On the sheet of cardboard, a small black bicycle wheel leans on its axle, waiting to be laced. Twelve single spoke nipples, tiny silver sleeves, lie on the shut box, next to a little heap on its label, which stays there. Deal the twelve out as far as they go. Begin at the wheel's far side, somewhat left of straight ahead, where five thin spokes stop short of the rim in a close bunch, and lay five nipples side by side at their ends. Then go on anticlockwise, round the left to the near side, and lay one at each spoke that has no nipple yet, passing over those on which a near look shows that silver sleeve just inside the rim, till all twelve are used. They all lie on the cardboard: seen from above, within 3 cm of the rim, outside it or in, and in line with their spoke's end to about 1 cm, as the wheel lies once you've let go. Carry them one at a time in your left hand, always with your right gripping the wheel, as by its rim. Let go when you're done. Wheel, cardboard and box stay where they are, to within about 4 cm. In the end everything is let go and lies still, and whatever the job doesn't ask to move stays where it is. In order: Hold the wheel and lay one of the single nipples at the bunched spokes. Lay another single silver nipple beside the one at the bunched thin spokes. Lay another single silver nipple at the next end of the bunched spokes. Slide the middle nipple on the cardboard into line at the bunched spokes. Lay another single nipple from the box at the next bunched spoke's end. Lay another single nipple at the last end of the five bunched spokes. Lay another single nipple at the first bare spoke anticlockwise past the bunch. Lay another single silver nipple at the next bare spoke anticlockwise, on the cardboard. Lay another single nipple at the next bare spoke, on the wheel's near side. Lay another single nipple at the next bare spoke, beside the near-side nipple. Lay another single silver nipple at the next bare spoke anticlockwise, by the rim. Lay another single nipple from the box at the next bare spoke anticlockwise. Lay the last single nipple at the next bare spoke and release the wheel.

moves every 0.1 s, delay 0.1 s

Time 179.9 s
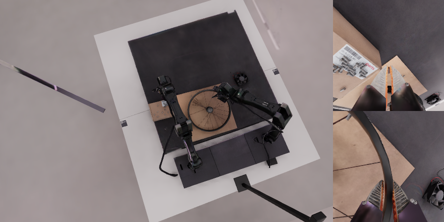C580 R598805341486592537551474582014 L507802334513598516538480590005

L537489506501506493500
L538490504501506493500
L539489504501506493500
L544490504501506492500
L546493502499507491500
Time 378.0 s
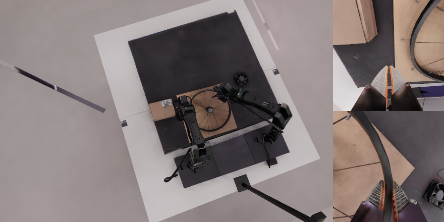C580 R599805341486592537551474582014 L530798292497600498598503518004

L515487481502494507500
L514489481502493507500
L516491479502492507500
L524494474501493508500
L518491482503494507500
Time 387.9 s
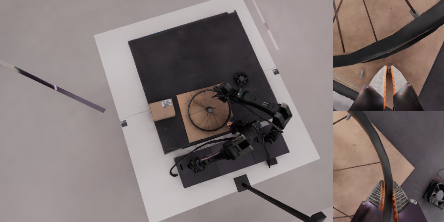C580 R599805341486592537551474582014 L617826287463584538575503566011

L503501502
L502501501
L502501501
L502501501
L505495499502501497507
L509488497503502496507
L512480493503503495505
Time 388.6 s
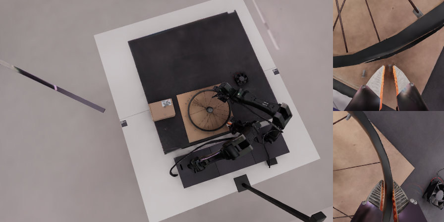C580 R599805341486592537551474582014 L617826286462584538575504566016

L517472492504503493500
L509461484503501493500
L498451477501499494500
L482442477499497496500
L470440478497497499500
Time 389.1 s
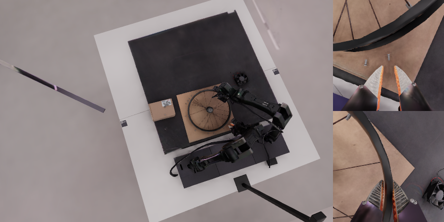C580 R599805341486592537551474582014 L620821283468586540577499564019

L459445482495498503500
L450451486492499506500
L444460492490500507500
L440465497489501507500
L448471497490502507500
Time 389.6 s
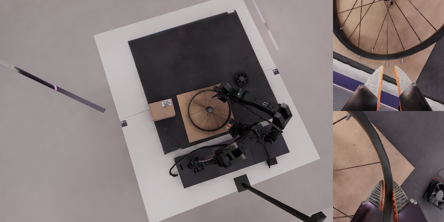C580 R599805341486592537551474582014 L609806280468589533575502566019

L451474497489502505500
L451476498489502504500
L450477499489502504500
L448477500489502502500
L450478499489502501500
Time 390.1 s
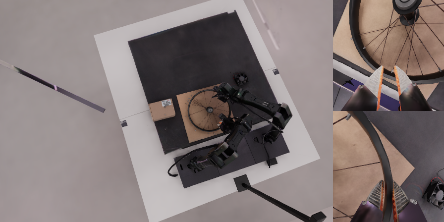C580 R599805341486592537551474582014 L592801284466591522573511568019

L449480499489502501500
L449481499490501500500
L450482499490502499500
L450483499491502498500
L464483495493503499500
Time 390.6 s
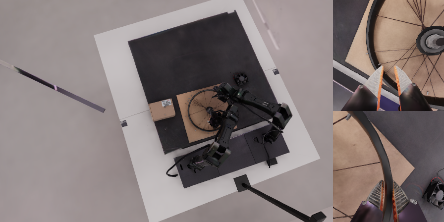C580 R599805341486592537551474582014 L573799289467594510570517569019

L466484496494503498500
L464484497494503497500
L457484501495501496500
L465483501497501497500
L468482503498503496500
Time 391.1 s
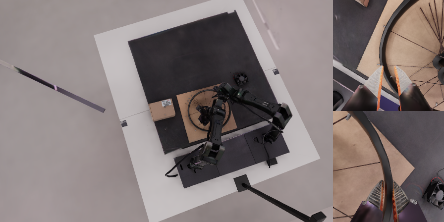C580 R599805341486592537551474582014 L558799291471596501569520570019

L468482506499504495500
L462482510500503494500
L469483508501502496500
L471485509501503495500
L469488510501504495500
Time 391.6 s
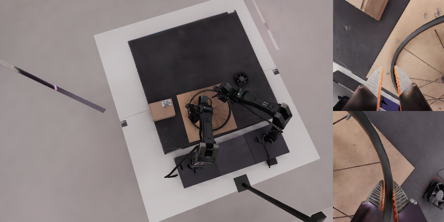C580 R599805341486592537551474582014 L543798293476597498569518570019

L462489513502503494500
L470490510502502496500
L472490511503504495500
L470489512504504495500
L463489513504503494500
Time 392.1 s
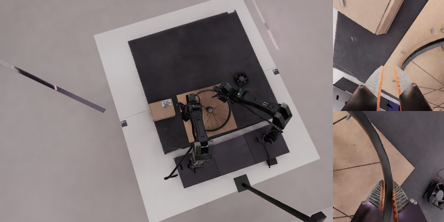C580 R599805341486592537551474582014 L531798296483598497570514570019

L457490512505502494500
L458490511506503494500
L466490510506504495500
L469490509506503495500
L473490509506503495500
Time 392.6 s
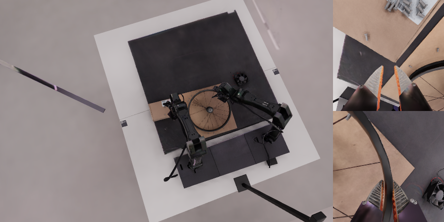C580 R599805341486592537551474582014 L513799299490600500569507572019

L476490508506502496500
L483490506505502497500
L486490506504502498500
L488490506504501498500
L488490504504500498500
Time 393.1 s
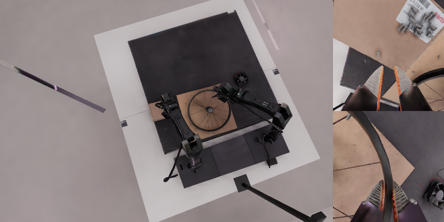C580 R599805341486592537551474582014 L505800300495600503570502572019

L489490502503500498500
L491489502503500498500
L492489503503500499500
L492489501502499499500
L491489500502498500500
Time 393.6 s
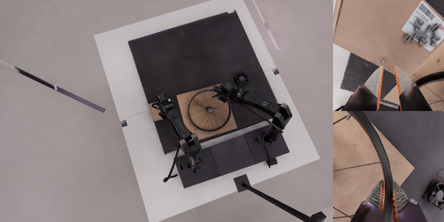C580 R599805341486592537551474582014 L501801300497600504569499573019

L493489500
L496489499
L498489500
L499489501
L499489501
L499489501
L499489500
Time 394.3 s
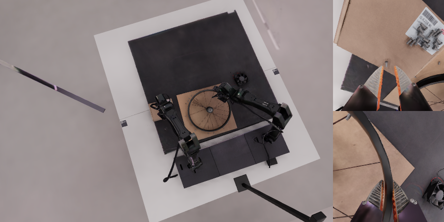C580 R599805341486592537551474582014 L499801300497600505567498574019

L500492498
L501494497
L502495498
L501496499
L500496500
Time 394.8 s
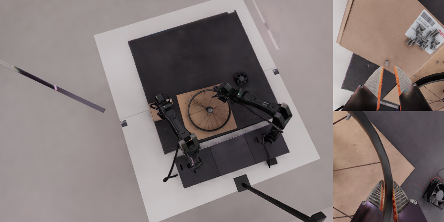C580 R599805341486592537551474582014 L499799300497600505567498574019

L500496500
L500496501
L500496501
L500496501
L500496501
L500496501
L500497500
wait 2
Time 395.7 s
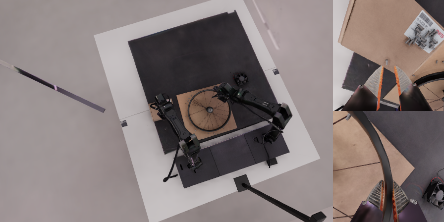C580 R599805341486592537551474582014 L499798300497600506567498574019

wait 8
L500507499498500499500
L499512498497500498500
L499517498496500498500
L499520497495500497500
L499522497494500497500
L500525497493501496500
L500526497493500496500
L500523497494500497500
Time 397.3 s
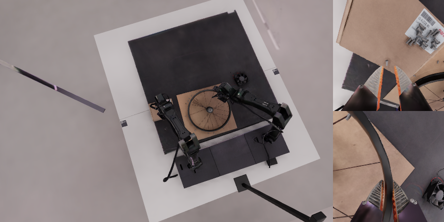C580 R599805341486592537551474582014 L499800300498600504568498574019

L500520497495500497495
L500520497495500497495
L500521497495500497495
L500521496494500497500
L500520497495500497500
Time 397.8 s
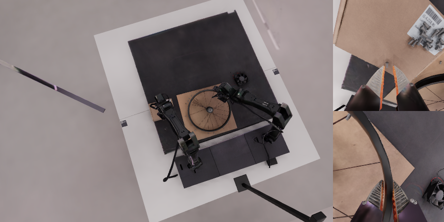C580 R599805341486592537551474582014 L499802300499600502568499574014

L500518497495500497500
L500517497496500497500
L500517497496500497500
L500516497496500498500
L500514497496500498500
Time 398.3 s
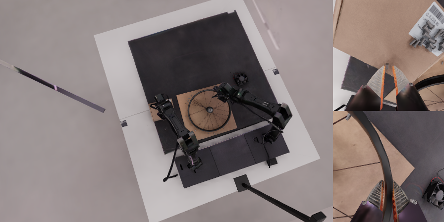C580 R599805341486592537551474582014 L499804300500600501568499573013

L500508498
L499504499
L499504499
L499504499
L500504499
L500504499
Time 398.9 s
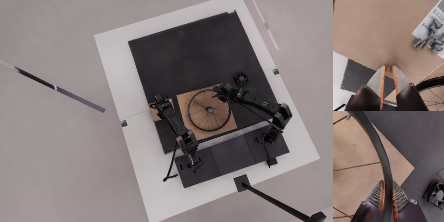C580 R599805341486592537551474582014 L499806299501600499568500573013

L500504499
L500504499
L500504499
L500504499
L500503499
L500503499499500500495
L500504499499500500495
L499504498
L498503497
L498503497
L498503497
L497489499502500503500
L496475501506500505500
L504466495505500507495
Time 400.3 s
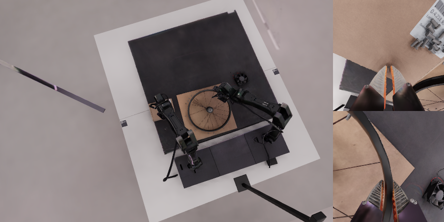C580 R599805341486592537551474582014 L500806300503600500568498573007

L511457490504500508495
L523456482501501509500
L533458477497501509500
L543469474494500508500
L545478472491499507506
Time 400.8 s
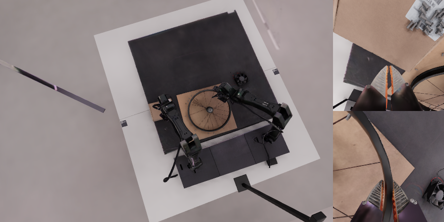C580 R599805341486592537551474582014 L505799296498600499570502571004

L535482473493498506500
L532483474493497507500
L533484473493497507500
L535485474494497507500
L538487473493498507500
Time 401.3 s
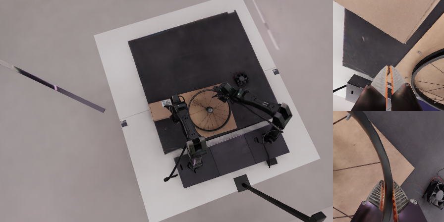C580 R599805341486592537551474582014 L521800289496599485572513568004

L537488472493497507500
L537488472493497508500
L537489471494497508500
L537489470494497508500
L537490470495497508500
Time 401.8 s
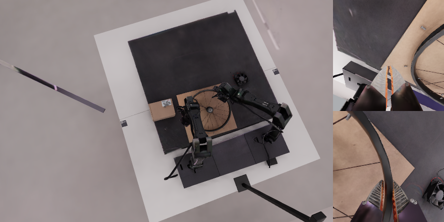C580 R599805341486592537551474582014 L537803281493596472573524564004

L538490471495497508500
L538491471496498508500
L538491471496497507500
L538492471497497507500
L540492472497497506500
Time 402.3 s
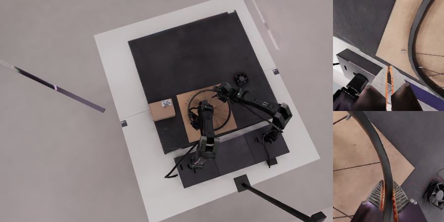C580 R599805341486592537551474582014 L553805274485592464573535558005

L540493473497497506500
L540494475498497506500
L540497476499497507500
L537498478499497507500
L538498483502497506500
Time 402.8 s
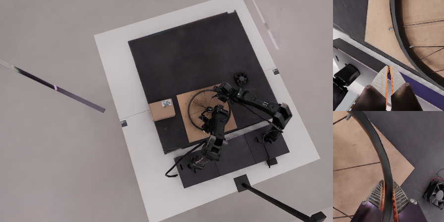C580 R599805341486592537551474582014 L570807269478590464574540554005

L540497489505497506500
L538495495507497505500
L542494502510496504500
L542494506512496503500
L540494508513496503500
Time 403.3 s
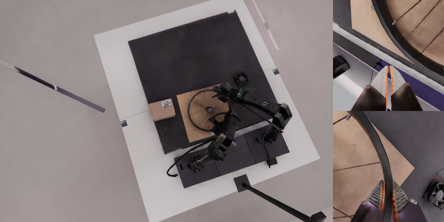C580 R599805341486592537551474582014 L585810266471590467573543553005

L541495511515495503500
L541495515516494503500
L538494517517494503500
L536494521518493503500
L535494523519492503500
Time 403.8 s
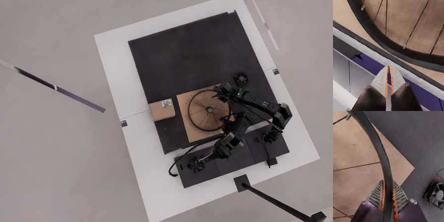C580 R599805341486592537551474582014 L601812270469593478570538560005

L532493523519491502500
L531494526520490502500
L531494530521488502500
L528494529520488501500
L525495532520487501500
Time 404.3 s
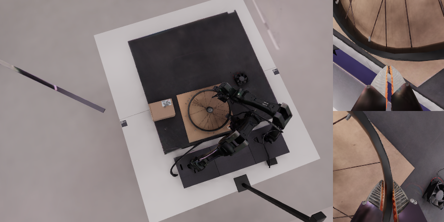C580 R599805341486592537551474582014 L614815280469595491563527572005

L523495534521487501500
L520493531520489501500
L517492534522490502500
L515490536523491503500
L514488533521493503500
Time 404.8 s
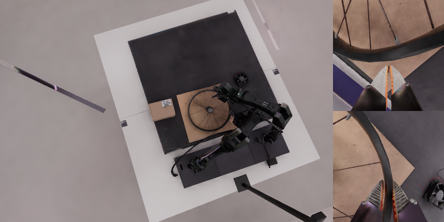C580 R599805341486592537551474582014 L622819292468595504553514584005

L510487530522496505500
L506485526521498507500
L505484525521499508500
L506483519517499505500
L503484516516501507500
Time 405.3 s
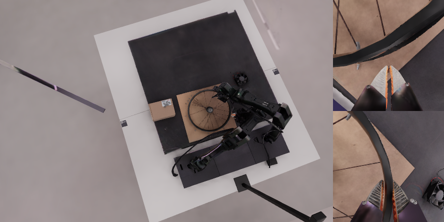C580 R599805341486592537551474582014 L625821302462590520550502587005

L502485514515503509500
L503485511514503508500
L504487505510503506500
L505487501507502503500
L506488500505501501500
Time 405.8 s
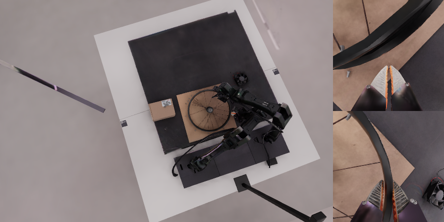C580 R599805341486592537551474582014 L624822305456585528552499585005

L507490499504501500500
L507491498504501500500
L507488498504501500500
L507487498504501500500
L507487498504501500500
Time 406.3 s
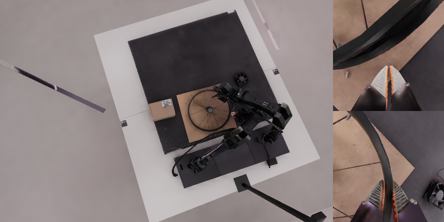C580 R599805341486592537551474582014 L624823305455585528552499585005

L507486499504501500500
L507485499504501499500
L507485499504501499500
L505486498504501500500
L503486500504500500500
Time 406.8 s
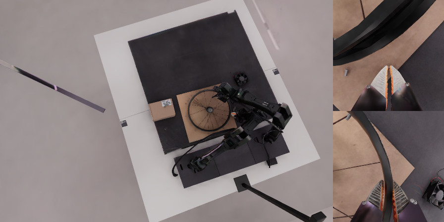C580 R599805341486592537551474582014 L626824304456585528553499585005

L500487502504500500500
L498488503
L498490503
L499491502
L499492501
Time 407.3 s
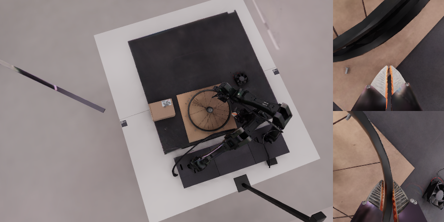C580 R599805341486592537551474582014 L627822304455584531554497584005

L499495500
L498499500
L497502499
L497504498
L498503499
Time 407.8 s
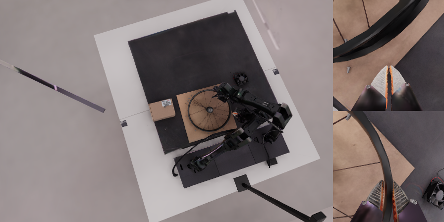C580 R599805341486592537551474582014 L627820305456584532554495584005

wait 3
L497506501499499501500
L495510502498499501500
L493513502497499502500
L492515502497498503500
L491517503497498503500
L491520501496499503500
L491522500496499504500
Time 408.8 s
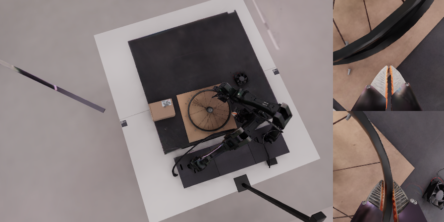C580 R599805341486592537551474582014 L626820305456584531553496585005

L492522499496499504500
L493524498496499504500
L493526498495500505500
L493526498495500504500
L493526498495499504500
L493525498496499504500
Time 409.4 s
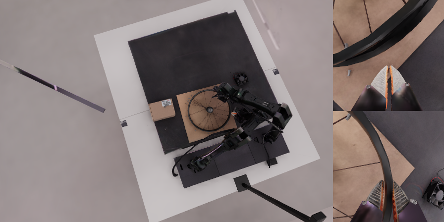C580 R599805341486592537551474582014 L625821305455584531553497585005

L493524498496499504500
L493524498496500504500
L493524498496499504500
L494522498496500504500
L497515499497500502500
L500505500
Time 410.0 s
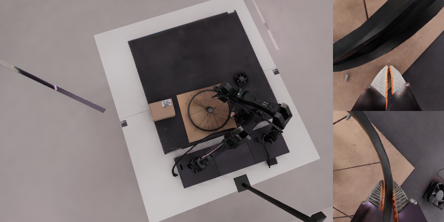C580 R599805341486592537551474582014 L623826304452583528552502585005

L501502501
L501502501
L501502501
L501502501
hold
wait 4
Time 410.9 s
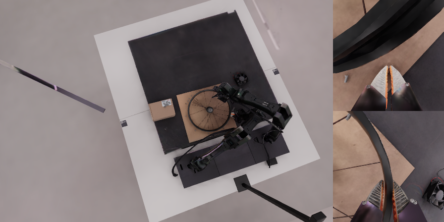C580 R599805341486592537551474582014 L623826304451583528553502585005

hold
L501501501500499499514
L501501500501499499508
L502501501
L503502503
